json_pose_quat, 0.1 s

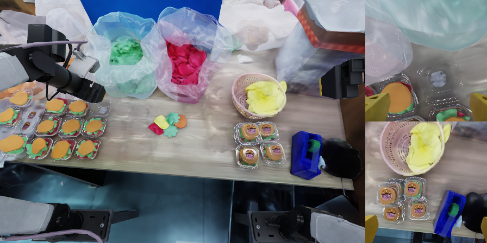R 274 -351 310, 44 0 -90, 3 -100 1, 94. L 402 321 128, 42 3 -91, -32 -93 -18, 73. Camera 53 -3 569, 46 0 -89, 1 -100 1
{"right": {"position": [0.274, -0.351, 0.310], "rotation": [0.003, 0.974, 0.016, 0.227], "gripper": 0.094}, "left": {"position": [0.402, 0.321, 0.128], "rotation": [0.053, -0.960, 0.177, -0.209], "gripper": 0.073}}

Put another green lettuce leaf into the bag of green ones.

{"left": {"position": [0.391, 0.277, 0.133], "rotation": [0.050, -0.933, 0.298, -0.197], "gripper": 0.074}}
